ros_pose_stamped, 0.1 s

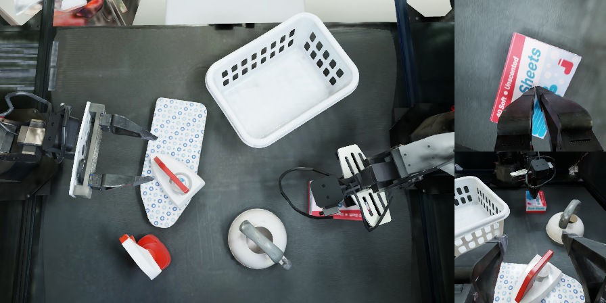R 46 -128 204, 10 97 -22, 99 -9 7, 61. L 107 237 42, 17 -19 -97, -95 -29 -12, 0. Camera 146 5 773, -19 0 -98, 1 100 -1
right_pose: {position: {x: 0.0459, y: -0.1279, z: 0.2042}, orientation: {x: -0.562, y: -0.542, z: -0.478, w: 0.402}}
right_gripper: {position: 0.0612}
left_pose: {position: {x: 0.1069, y: 0.2367, z: 0.0417}, orientation: {x: 0.791, y: -0.597, z: 0.129, w: 0.024}}
left_gripper: {position: 0.0000}

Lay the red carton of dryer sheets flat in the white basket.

right_pose: {position: {x: 0.0459, y: -0.1280, z: 0.2044}, orientation: {x: -0.562, y: -0.542, z: -0.478, w: 0.402}}
left_pose: {position: {x: 0.0856, y: 0.2350, z: 0.0387}, orientation: {x: 0.787, y: -0.605, z: 0.122, w: 0.018}}
